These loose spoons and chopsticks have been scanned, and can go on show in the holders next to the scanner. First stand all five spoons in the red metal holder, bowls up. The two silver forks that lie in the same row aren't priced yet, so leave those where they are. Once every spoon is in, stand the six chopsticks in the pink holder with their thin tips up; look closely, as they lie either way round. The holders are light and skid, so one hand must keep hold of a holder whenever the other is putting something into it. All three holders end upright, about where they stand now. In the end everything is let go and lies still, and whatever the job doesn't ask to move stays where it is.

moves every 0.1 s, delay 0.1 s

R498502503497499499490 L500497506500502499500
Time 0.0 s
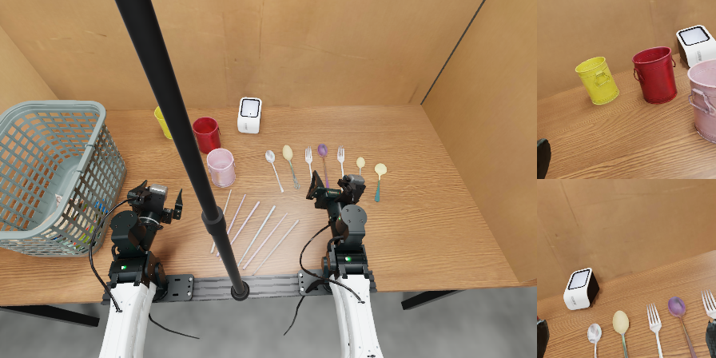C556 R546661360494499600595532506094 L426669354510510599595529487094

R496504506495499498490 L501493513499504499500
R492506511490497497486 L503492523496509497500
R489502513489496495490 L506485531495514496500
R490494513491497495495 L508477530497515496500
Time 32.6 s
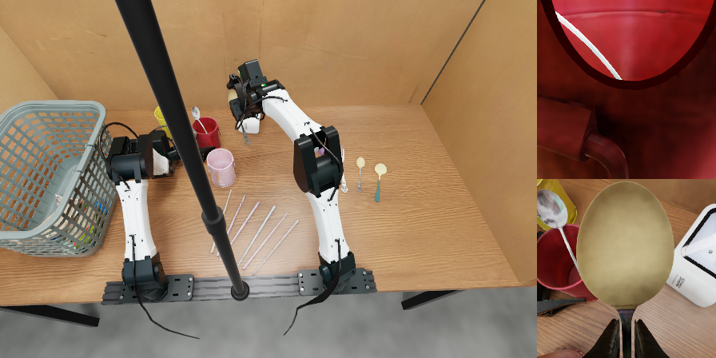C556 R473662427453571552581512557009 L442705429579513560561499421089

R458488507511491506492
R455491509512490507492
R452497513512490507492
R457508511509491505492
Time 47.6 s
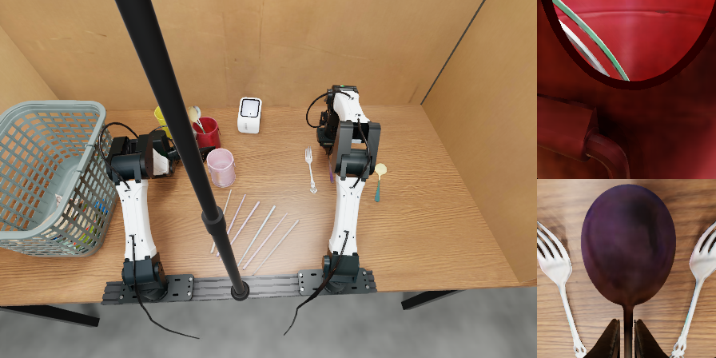C556 R557697409501600495600499500008 L442705429579513560561499421089

R499487504504500500493
R499494501
hold
R499502500
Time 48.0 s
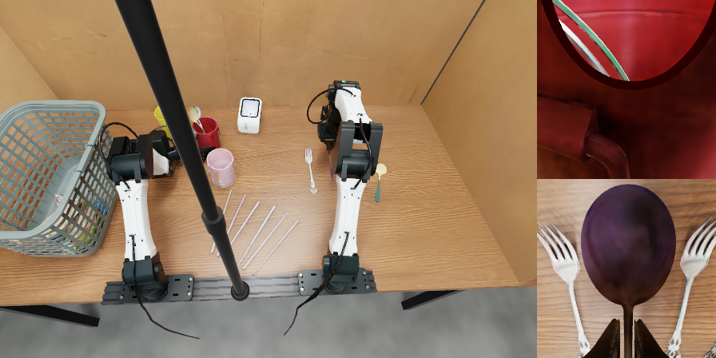C556 R557692411501600499600499500008 L442705429579513560561499421089

R499502500
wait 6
R493498502502498501493
R485495504504497502493
R473489506508496503493
R461483506511494504493
R455481504511493505493
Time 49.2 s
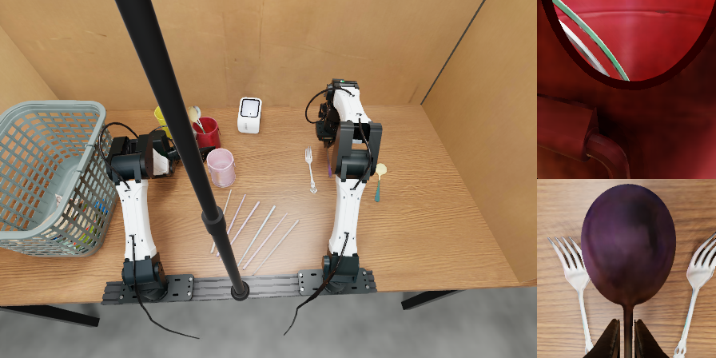C556 R553691413499600506600501503008 L442705429579513560561499421089

R455482503510494506493
R457485502509495506493
R457487502509495506493
R466492499506497505493
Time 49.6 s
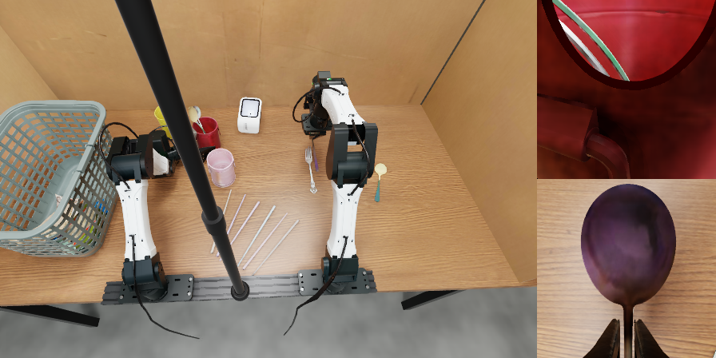C556 R539683417493598521599505512008 L442705429579513560561499421089

R466491499507497505493
R465490501508496505493
R459487502509495505493
R466490499506496505493
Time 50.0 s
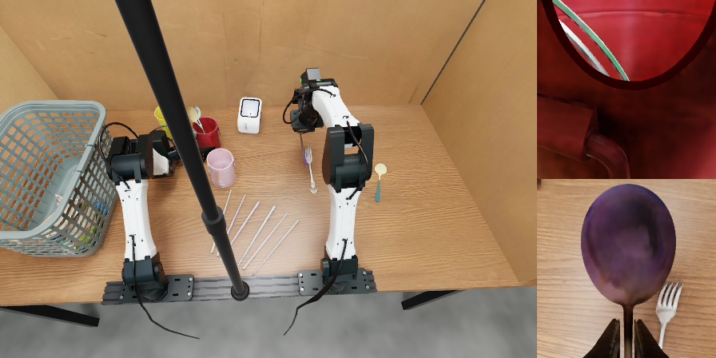C556 R528679419487594532598508518008 L442705429579513560561499421089

R466490499507496505493
R466490500508496505493
R460488501509495505493
R467491498506496504493
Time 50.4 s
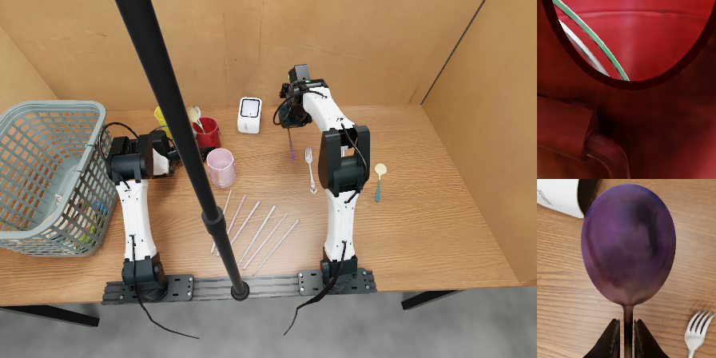C556 R515673422479588543596510526008 L442705429579513560561499421089

R467492499506496505493
R466491501507497505493
R461489502509496505493
R468492498506496504493
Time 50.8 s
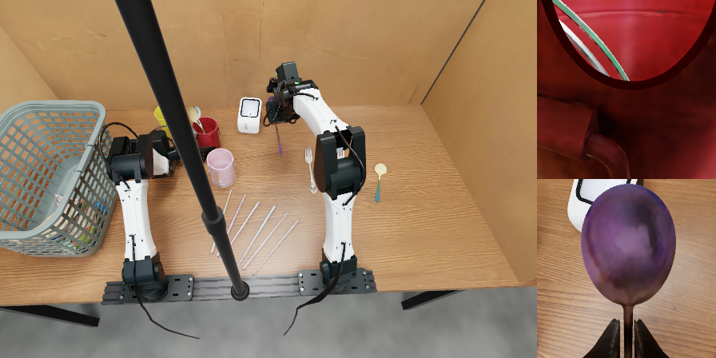C556 R506668425473582550594512532008 L442705429579513560561499421089

R469492498506496504493
R468490501508496504493
R462488502510495505493
R468493498506496503493
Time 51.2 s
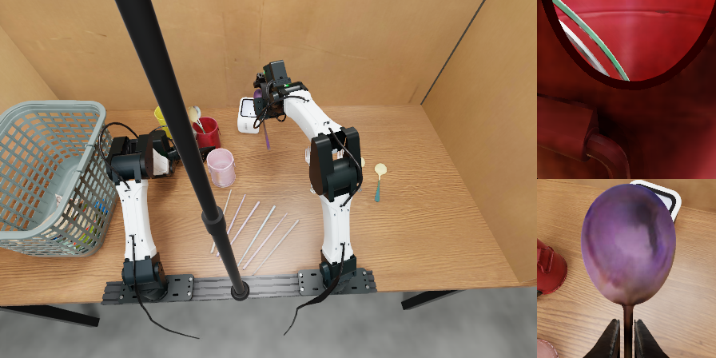C556 R494663427465574558591512539008 L442705429579513560561499421089

R470495499506496503493
R468492503508496504493
R463490506510496504493
R469497502506497503493
